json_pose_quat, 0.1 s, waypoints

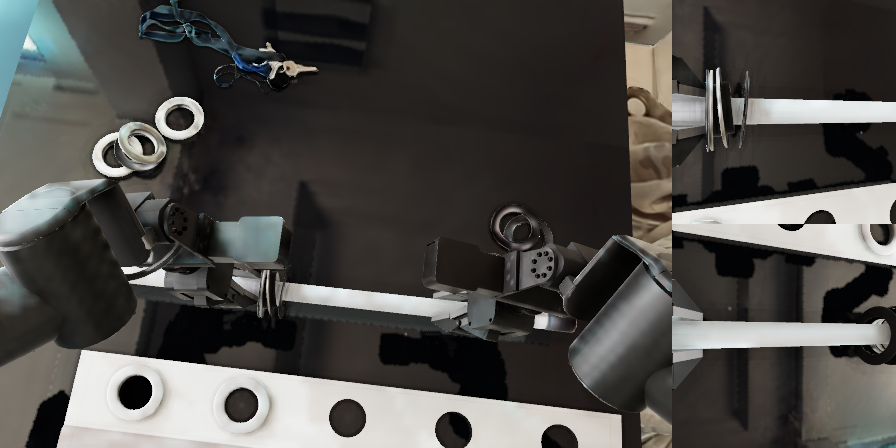R 352 -116 51, 2 42 -91, 100 0 2, 22. L 350 127 49, 1 -42 -91, -100 0 -1, 21. Camera 144 27 857, 35 0 -94, 11 -99 4
{"right": {"position": [0.352, -0.116, 0.051], "rotation": [0.146, -0.688, -0.693, -0.160], "gripper": 0.022}, "left": {"position": [0.350, 0.127, 0.049], "rotation": [0.150, 0.691, -0.690, 0.155], "gripper": 0.021}}

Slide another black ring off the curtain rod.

{"right": {"position": [0.346, -0.113, 0.028], "rotation": [0.154, -0.687, -0.692, -0.159], "gripper": 0.000}, "left": {"position": [0.342, 0.130, 0.028], "rotation": [0.151, 0.693, -0.689, 0.149], "gripper": 0.000}}
